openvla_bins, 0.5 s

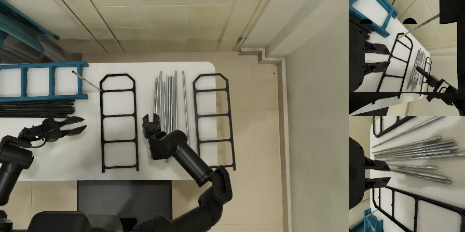R -114 5 1375, -11 -38 92, -99 13 -6, 24. L -430 36 1306, 65 -22 73, 39 92 -7, 26. Camera 1434, 0 -9 -100

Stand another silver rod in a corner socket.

139 133 141 91 142 141 44 128 128 128 128 128 128 65
